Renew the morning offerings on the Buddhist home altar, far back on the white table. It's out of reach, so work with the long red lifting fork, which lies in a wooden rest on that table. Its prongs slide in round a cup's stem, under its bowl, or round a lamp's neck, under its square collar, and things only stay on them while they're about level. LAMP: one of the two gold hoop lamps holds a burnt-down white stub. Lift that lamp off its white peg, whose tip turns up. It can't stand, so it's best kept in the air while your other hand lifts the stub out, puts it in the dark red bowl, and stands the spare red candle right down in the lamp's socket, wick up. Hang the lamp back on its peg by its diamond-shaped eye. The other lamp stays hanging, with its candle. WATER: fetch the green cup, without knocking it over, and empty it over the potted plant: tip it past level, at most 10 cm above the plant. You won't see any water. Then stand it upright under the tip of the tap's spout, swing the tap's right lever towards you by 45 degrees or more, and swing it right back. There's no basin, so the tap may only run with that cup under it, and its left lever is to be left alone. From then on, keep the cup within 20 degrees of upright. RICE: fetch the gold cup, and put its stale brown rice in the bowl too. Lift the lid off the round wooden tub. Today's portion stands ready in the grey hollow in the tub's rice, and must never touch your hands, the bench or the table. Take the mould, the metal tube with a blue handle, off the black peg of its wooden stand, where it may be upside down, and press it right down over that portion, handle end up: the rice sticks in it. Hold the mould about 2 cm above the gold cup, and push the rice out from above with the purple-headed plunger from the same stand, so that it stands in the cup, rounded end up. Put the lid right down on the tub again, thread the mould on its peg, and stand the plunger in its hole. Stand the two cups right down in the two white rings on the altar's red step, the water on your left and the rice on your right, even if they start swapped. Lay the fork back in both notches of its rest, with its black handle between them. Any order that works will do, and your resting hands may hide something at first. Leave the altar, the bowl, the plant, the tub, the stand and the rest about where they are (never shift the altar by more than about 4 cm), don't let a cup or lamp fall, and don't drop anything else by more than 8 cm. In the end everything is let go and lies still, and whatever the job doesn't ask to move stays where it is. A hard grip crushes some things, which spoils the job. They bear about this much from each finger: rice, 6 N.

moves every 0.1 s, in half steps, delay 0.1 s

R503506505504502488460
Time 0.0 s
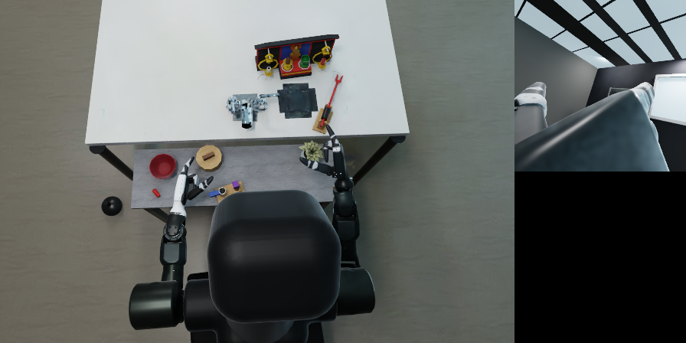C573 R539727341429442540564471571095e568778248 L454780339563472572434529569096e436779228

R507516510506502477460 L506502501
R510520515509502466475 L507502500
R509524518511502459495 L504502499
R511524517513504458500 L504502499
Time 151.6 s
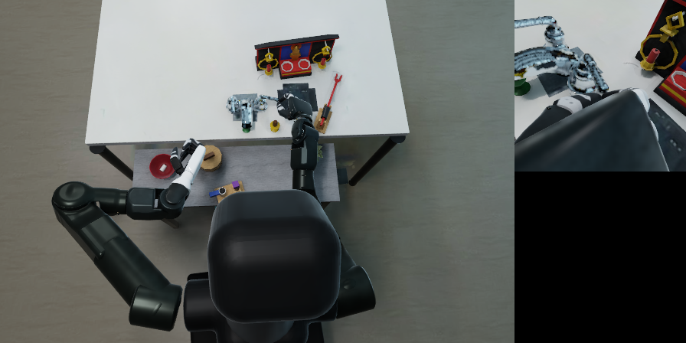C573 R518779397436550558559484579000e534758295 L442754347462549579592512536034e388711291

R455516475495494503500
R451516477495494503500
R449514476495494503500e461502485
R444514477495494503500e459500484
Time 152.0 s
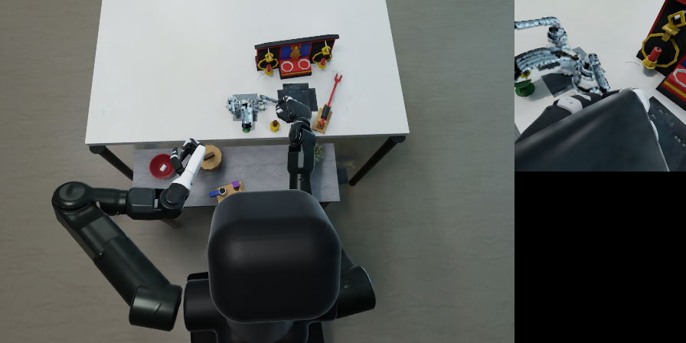C573 R517779396437550560561483578000e531760293 L442754347462549579592512536034e388711291

R439512476494494506500
R441512476494492506500
R444512479496490505500
R445512481495488503500
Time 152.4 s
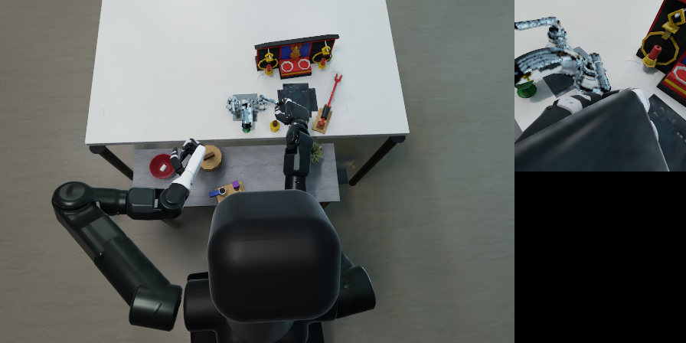C573 R516779395439550562563483576000e528760292 L442754347462549579592512536035e388711291

R446512483493488504500
R447512485493488504500
R446512483493488504500
R447512485493488504500
R447512485493486504500
R447510485494486506500
R447512485494486506500
R447512485493486504500
R447510485495486503500
R446512483495486503500
R447512485495486503500
R500500500500500500500
hold
R492502498
R488506496
R500506493497494502533
R513506491497492502533
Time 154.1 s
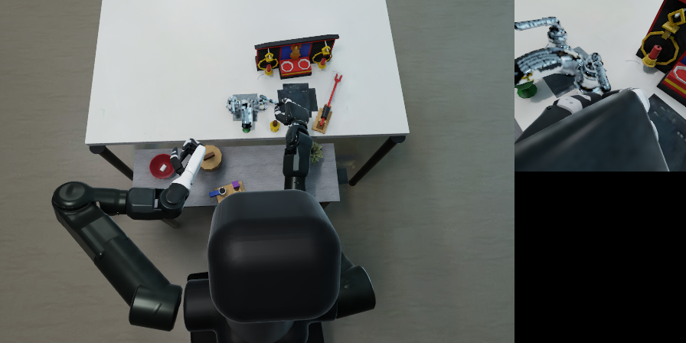C573 R516779395439550562563483576008e529760292 L442754347462549579592512536035e388711291

R518508502495486503521
R518516512491482504505
R508520519491486501500
R501512523496490501500
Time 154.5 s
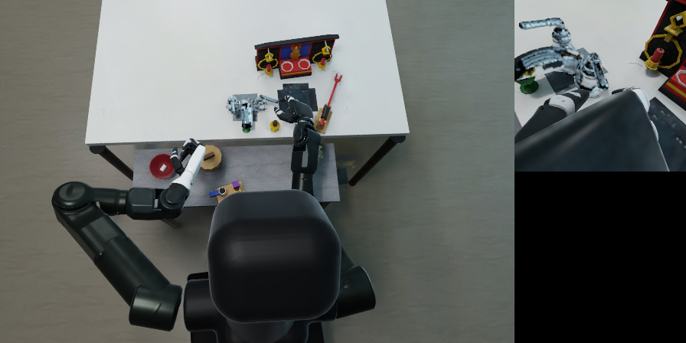C573 R519779397432549555556486582025e533758295 L442754347462549579592512536035e388711291

R478512517496494501500
R463516510494496499500
R456514505
R453512505
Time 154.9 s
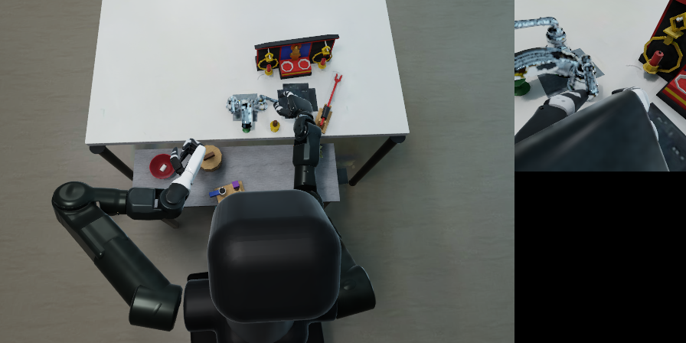C573 R516780401432549554554485583025e534755299 L442754347462549579592512536035e388711291

R459512489494500502492
R468514473494500502492
R477518472494500502500
R479524471492500503500
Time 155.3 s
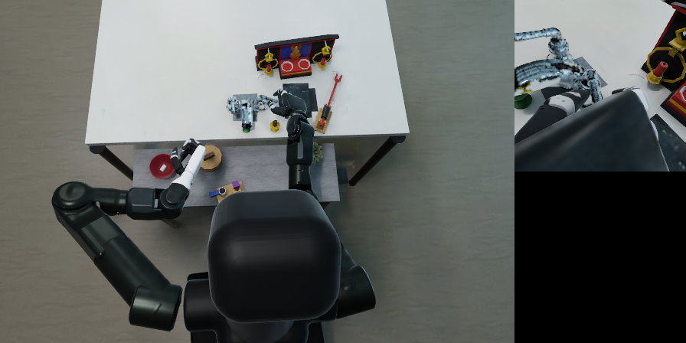C573 R512778400432549555555484582025e531755298 L442754347462549579592512536035e388711291

R477526472491500501500
R475522473493500500500
R479522478494500502500
R479522478492500503500
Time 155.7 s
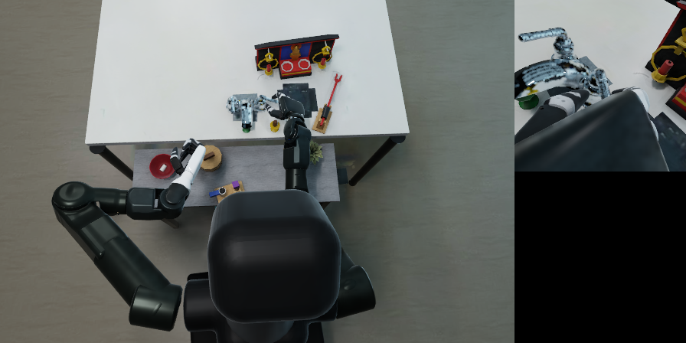C573 R510778398433549556557485581025e529757296 L442754347462549579592512536035e388711291

R476520478492500503500
R472520475494500502500
R471520478494498502500
R475522480494498502500
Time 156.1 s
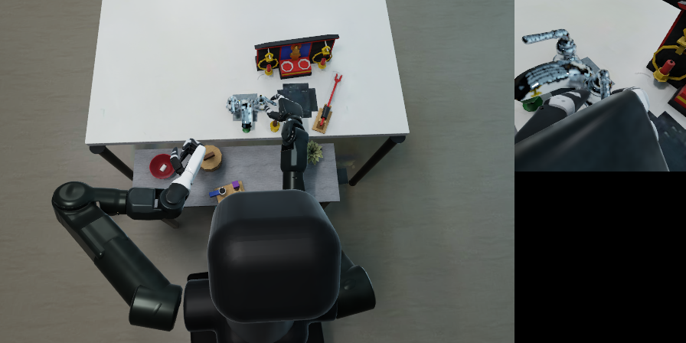C573 R509778396434549558558485580025e527757294 L442754347462549579592512536035e388711291

R480522484494496502500
R481522486492496503500
R484520487491498501500
R484520487493498500500
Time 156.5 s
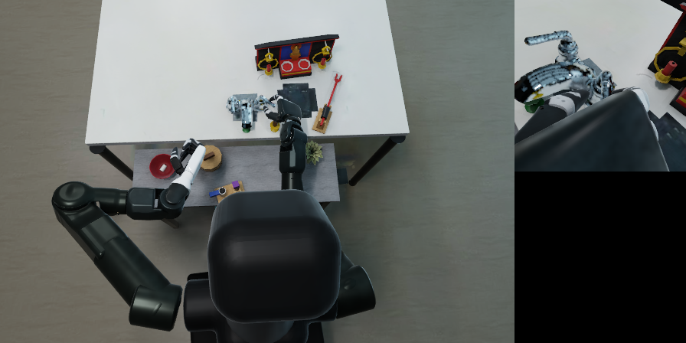C573 R508778396434549558559485580025e526758294 L442754347462549579592512536035e388711291

R486518490494496502500
R490514492
R496510493
R500500500
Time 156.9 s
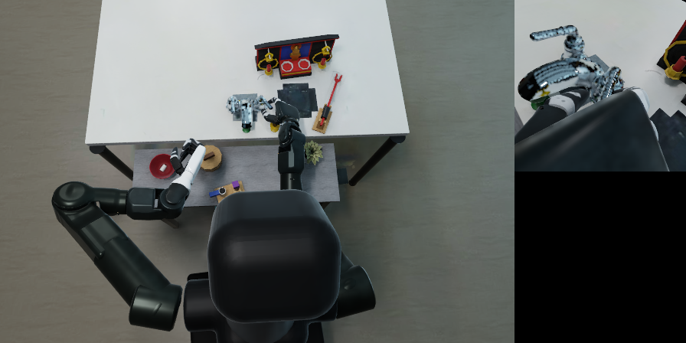C573 R507781394433550555558488581025e526758293 L442754347462549579592512536035e388711291

R501496502
R501494502
R501496502
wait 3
R514494510503500501500
R528490520504502499500
R535492528503500498500
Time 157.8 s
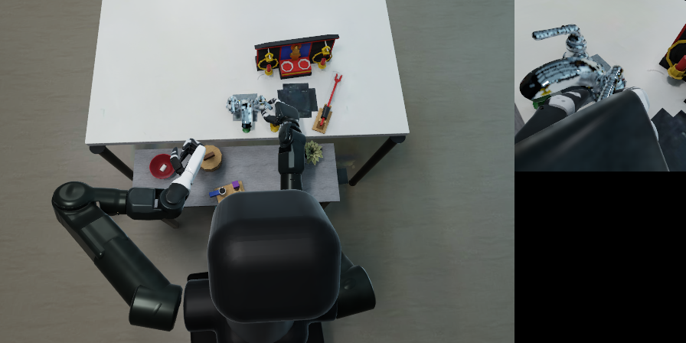C573 R507782395432550554557488582025e527758294 L442754347462549579592512536035e388711291

R541492533503498498500
R538492537
R537492543502498499500
R530490545
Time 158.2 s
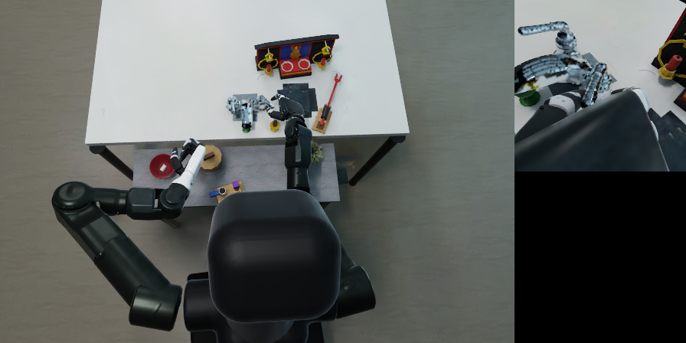C573 R511782400430549552554488583025e532754299 L442754347462549579592512536035e388711291

R527488549502498496500
R517482548
R512480544
R508478538
